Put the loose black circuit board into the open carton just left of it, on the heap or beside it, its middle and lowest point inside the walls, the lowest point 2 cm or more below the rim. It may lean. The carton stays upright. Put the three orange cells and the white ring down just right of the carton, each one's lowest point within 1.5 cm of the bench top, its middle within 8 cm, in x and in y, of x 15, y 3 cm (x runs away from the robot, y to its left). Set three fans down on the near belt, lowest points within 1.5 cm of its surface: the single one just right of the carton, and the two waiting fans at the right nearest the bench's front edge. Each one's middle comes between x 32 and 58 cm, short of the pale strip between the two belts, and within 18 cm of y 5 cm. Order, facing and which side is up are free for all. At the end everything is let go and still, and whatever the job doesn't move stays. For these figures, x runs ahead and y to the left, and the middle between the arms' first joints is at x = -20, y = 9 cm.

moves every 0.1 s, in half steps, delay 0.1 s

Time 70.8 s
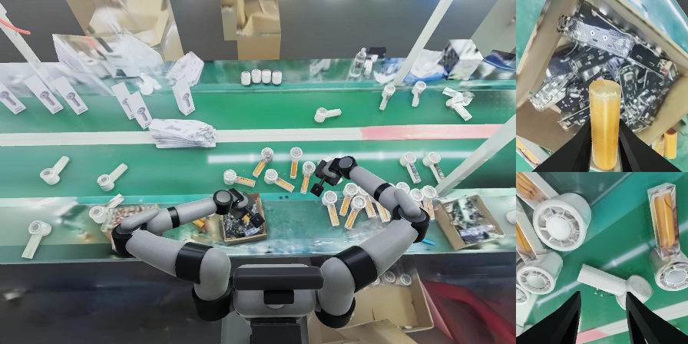C561 R577770393516597520419501559039e600680310 L487774355500600500429500429021e417691305

L528502512500496500490
L527502514
L528504512
L528504512
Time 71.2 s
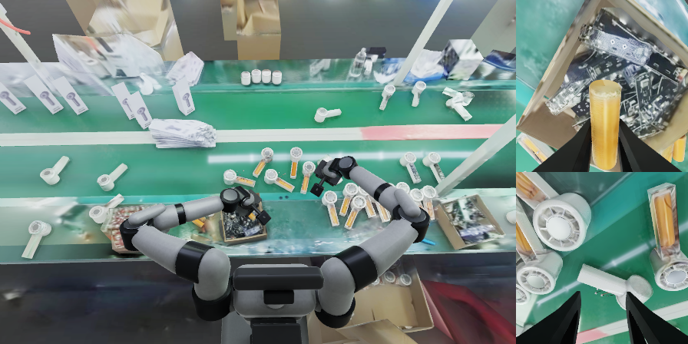C561 R577770393516597520419501559039e600680310 L493773357500600500430500429021e421693310

L529504511
L528502512
L526504511
L527504514
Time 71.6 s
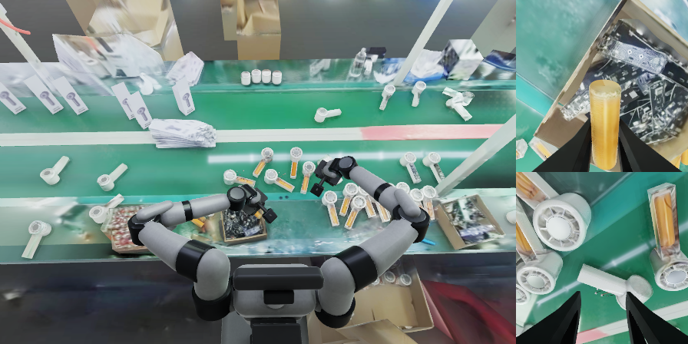C561 R577770393516597520419501559039e600680310 L498773359500600500430500429021e424696314

L528506512
L528504512
L529504511
L528504512
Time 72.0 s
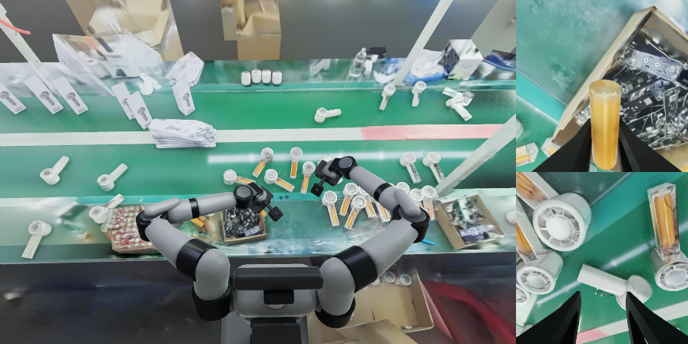C561 R577770393516597520419501559039e600680310 L504774361500600500430499429021e428698318

L528504512
L528504512e525502520
L528508512e526502519
L526510511
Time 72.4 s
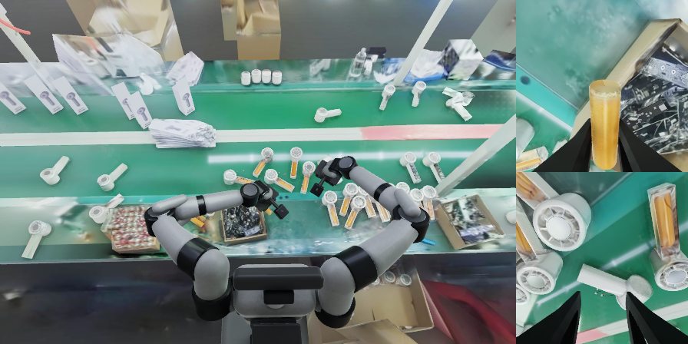C561 R577770393516597520419501559039e600680310 L509774363499600500430499428021e432700321

L529516508
L527518507
L527518507
L527518504498498499490
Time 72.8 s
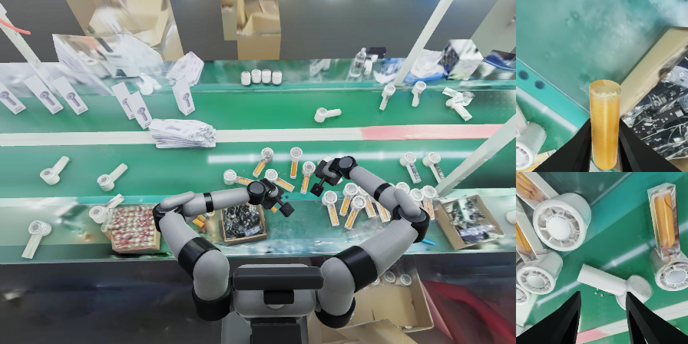C561 R577770393516597520419501559039e600680310 L515776365500600500430500429021e437702324

L525518506
L525518506
L521524505e526506511
L517528504e525506510
